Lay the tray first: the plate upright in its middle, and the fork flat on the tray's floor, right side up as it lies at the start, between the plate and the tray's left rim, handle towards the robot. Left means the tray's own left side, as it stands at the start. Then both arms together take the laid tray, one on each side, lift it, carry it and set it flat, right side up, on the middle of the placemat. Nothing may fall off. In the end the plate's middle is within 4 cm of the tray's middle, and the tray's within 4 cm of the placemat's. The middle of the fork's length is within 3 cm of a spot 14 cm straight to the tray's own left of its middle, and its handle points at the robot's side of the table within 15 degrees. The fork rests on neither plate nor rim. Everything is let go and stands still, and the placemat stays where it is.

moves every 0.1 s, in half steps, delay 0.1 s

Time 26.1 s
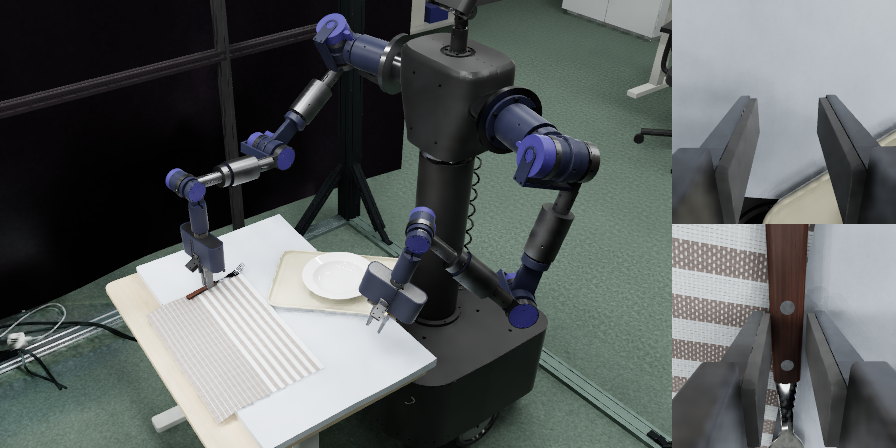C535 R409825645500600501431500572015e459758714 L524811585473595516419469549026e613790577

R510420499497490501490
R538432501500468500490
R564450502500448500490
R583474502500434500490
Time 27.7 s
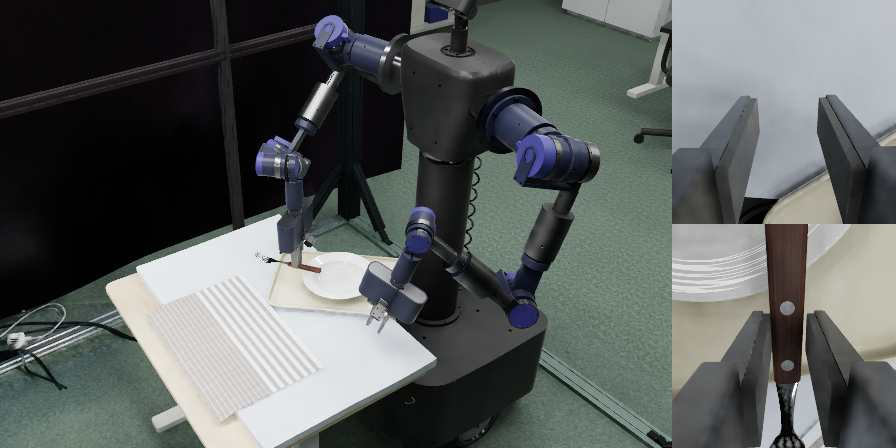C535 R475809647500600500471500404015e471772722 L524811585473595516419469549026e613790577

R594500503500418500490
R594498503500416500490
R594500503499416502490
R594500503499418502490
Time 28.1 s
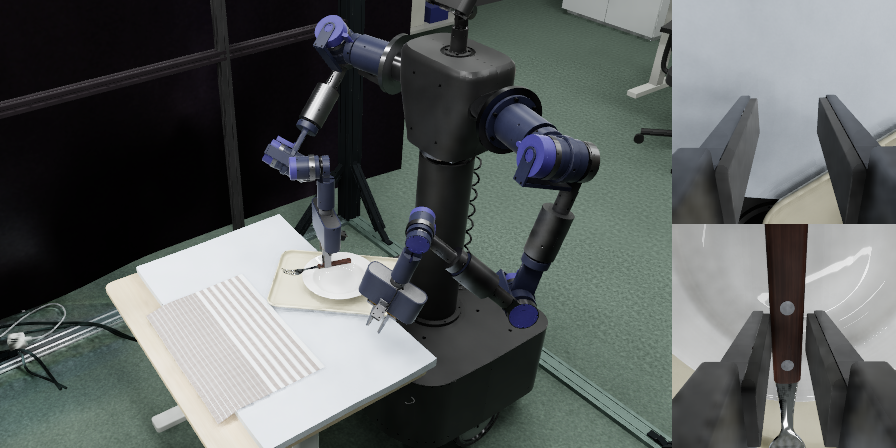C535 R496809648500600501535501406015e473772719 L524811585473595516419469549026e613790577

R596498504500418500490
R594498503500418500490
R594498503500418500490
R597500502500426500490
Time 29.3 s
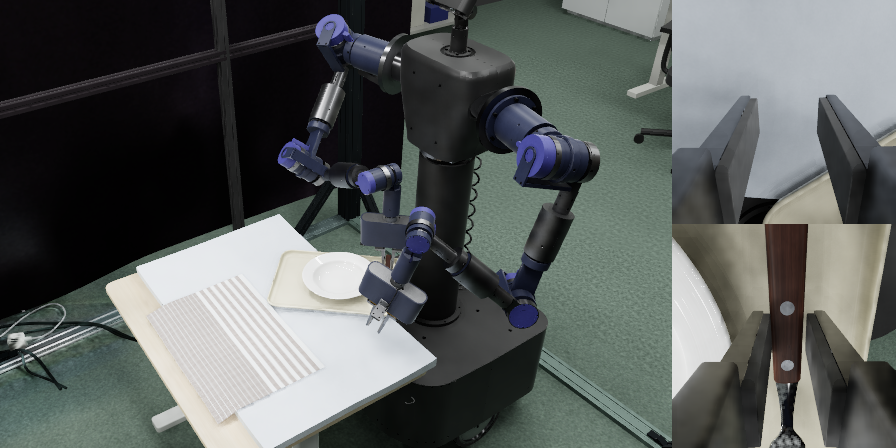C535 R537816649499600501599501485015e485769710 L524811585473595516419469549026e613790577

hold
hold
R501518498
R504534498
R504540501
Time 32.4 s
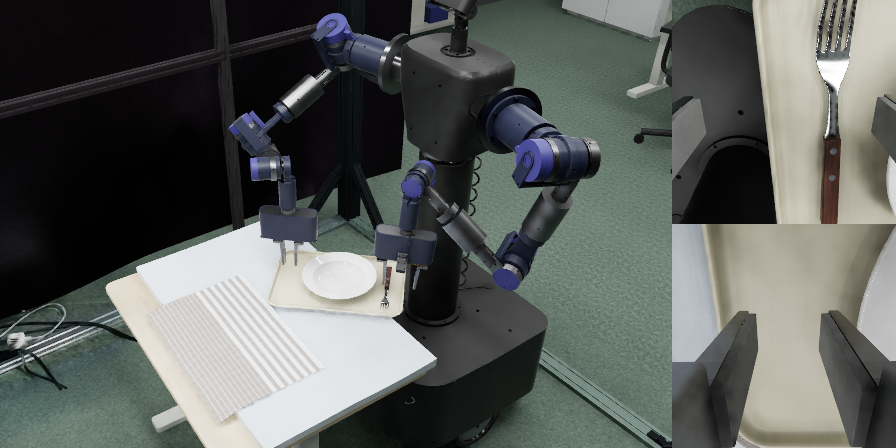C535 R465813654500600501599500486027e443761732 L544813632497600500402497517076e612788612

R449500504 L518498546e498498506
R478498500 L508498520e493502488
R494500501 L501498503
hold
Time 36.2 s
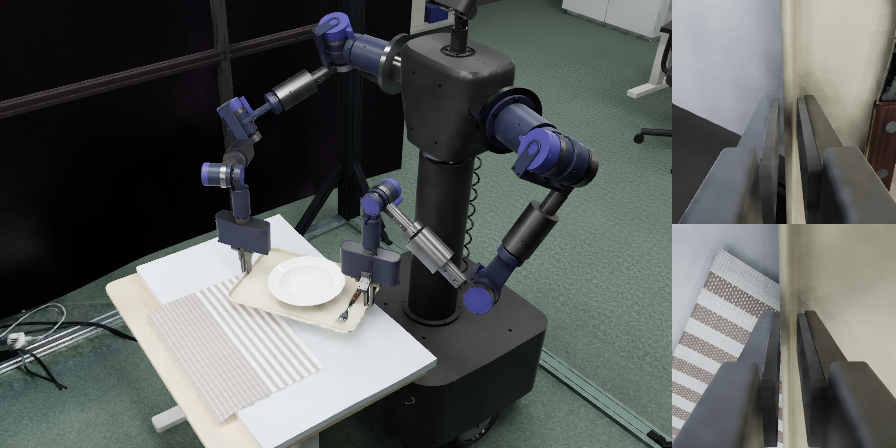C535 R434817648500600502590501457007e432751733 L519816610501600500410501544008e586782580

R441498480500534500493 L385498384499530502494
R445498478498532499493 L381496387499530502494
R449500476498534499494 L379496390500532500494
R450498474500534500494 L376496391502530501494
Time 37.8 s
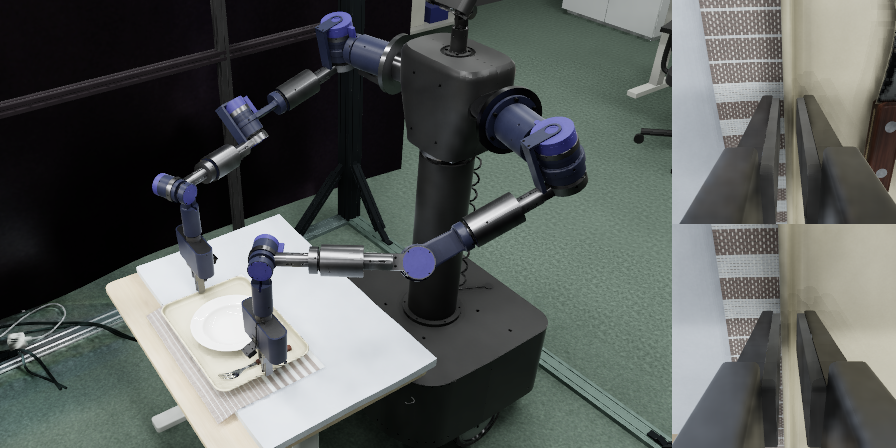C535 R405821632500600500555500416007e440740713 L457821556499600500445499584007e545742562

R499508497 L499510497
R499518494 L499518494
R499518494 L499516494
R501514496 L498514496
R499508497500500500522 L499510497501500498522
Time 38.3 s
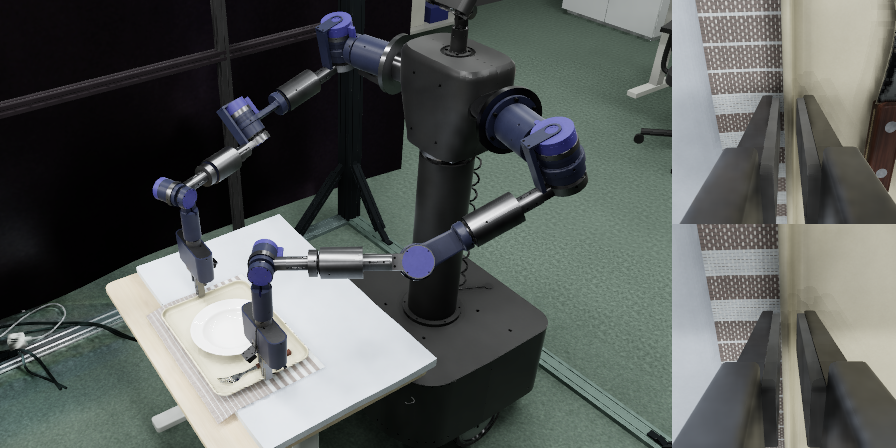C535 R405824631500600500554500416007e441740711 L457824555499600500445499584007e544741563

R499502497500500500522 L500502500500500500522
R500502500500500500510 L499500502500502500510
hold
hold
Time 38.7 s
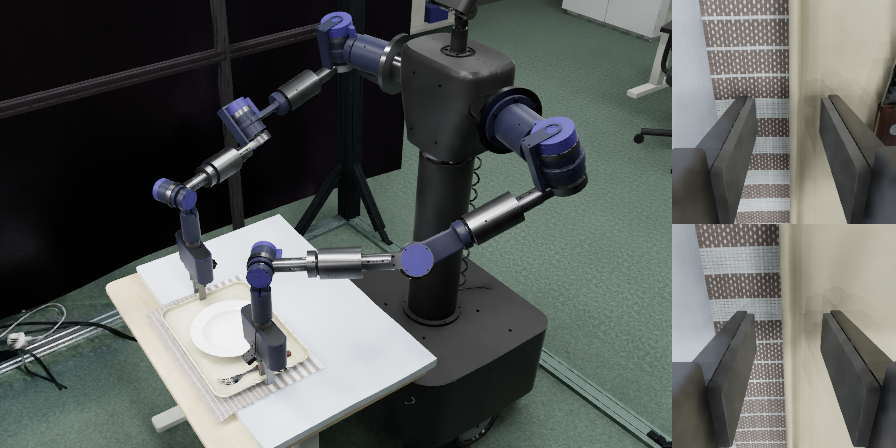C535 R405824631500600501554500416028e442740710 L457825554499600500445500583029e544741563

hold
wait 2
R500486500 L500488500
R500474500 L500476500
R501450503 L504448498
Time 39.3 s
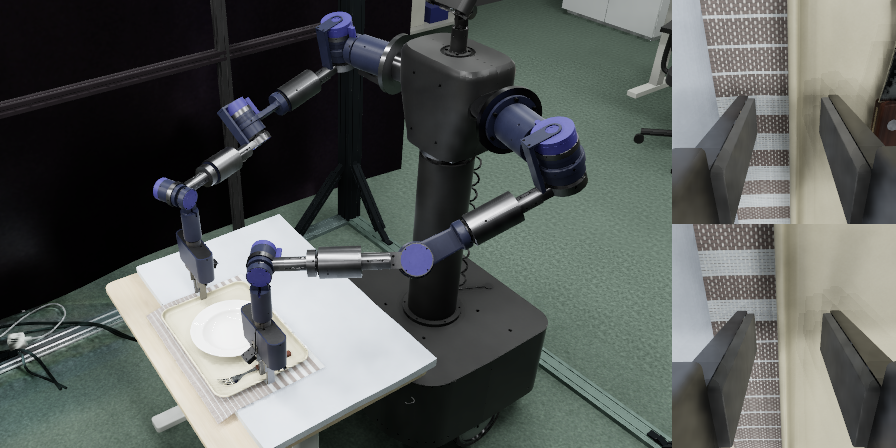C535 R405823631500600501555500416028e442740710 L457823554500600500446500584029e544741562

R501428506 L507428497
R504430529 L530430491
R509438554 L554438488
R510458574 L572458483
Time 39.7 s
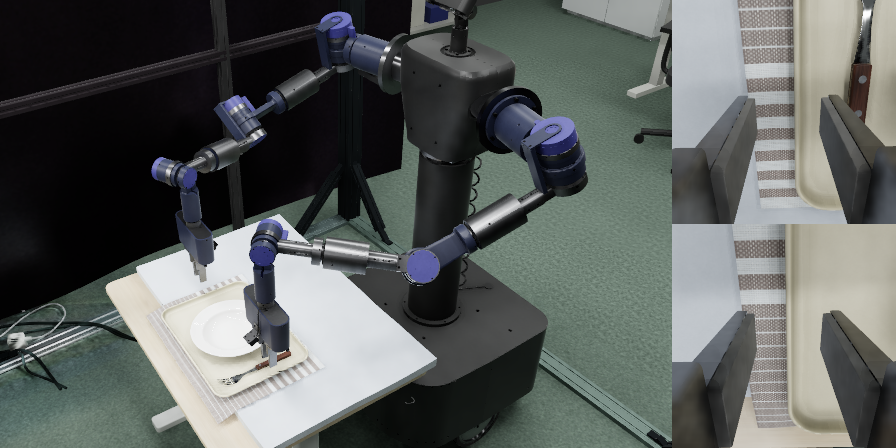C535 R406808635500600500555500416028e438741715 L461808554499600500446500584029e548742556

R513472581 L577472482
R509484562e494536549 L560484485
R503490536e503524524 L534490492
R502496516 L517496497
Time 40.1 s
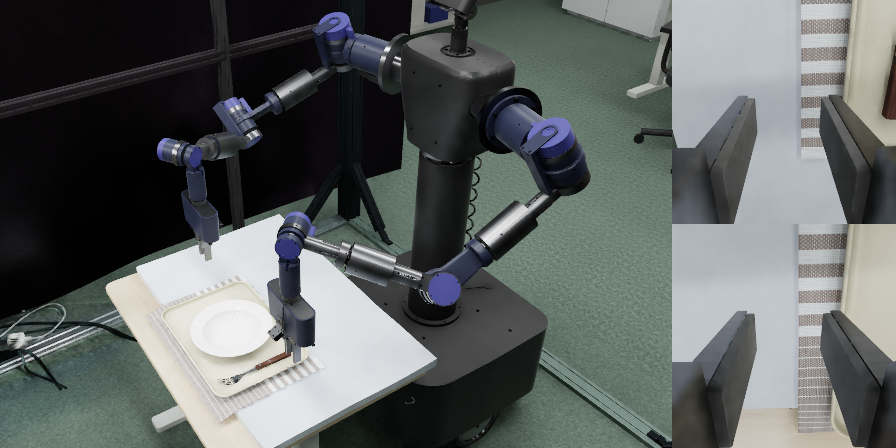C535 R409803649500600500554500416028e434748728 L475802551499600499446500584029e557749548

R502498504 L504500498
hold
hold
hold
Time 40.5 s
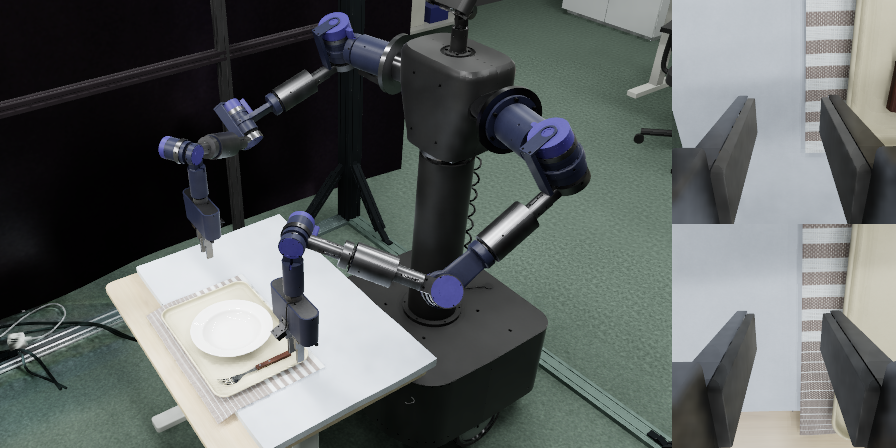C535 R409802650500600500555500416028e434749729 L476802551499600500446500584029e558750547

hold
hold
hold
hold
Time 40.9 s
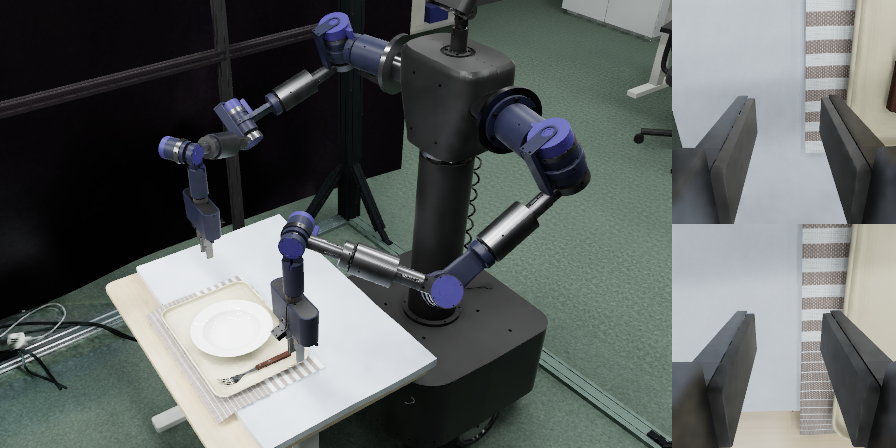C535 R409802650500600500555500416028e434749729 L476802551499600500446500584029e558750547

hold
hold
hold
hold
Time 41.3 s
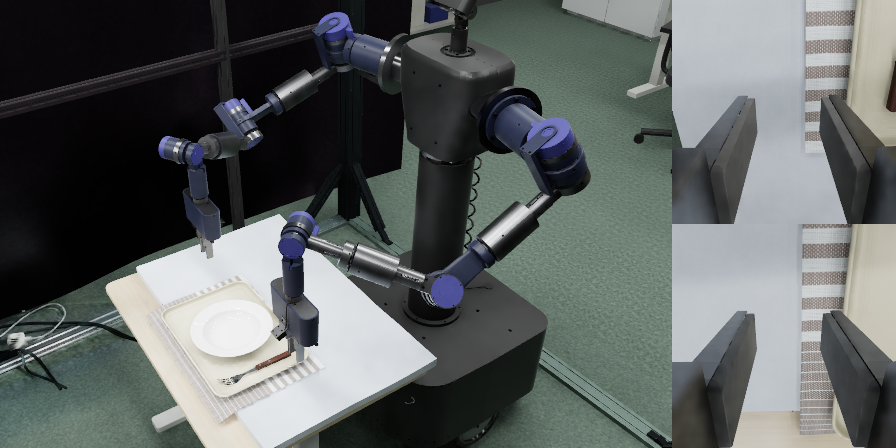C535 R409802650500600500555500416028e434749729 L476802551499600500446500584029e558750547

hold
hold
hold
hold
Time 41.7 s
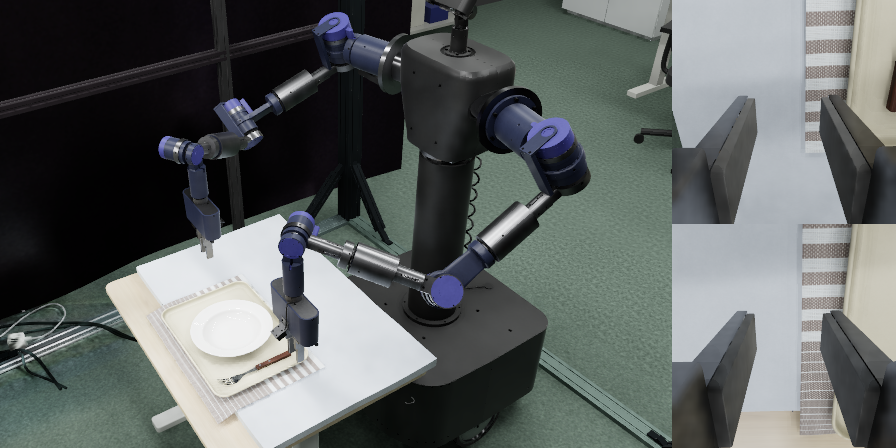C535 R409802650500600500555500416028e434749729 L476802551499600500446500584029e558750547

done
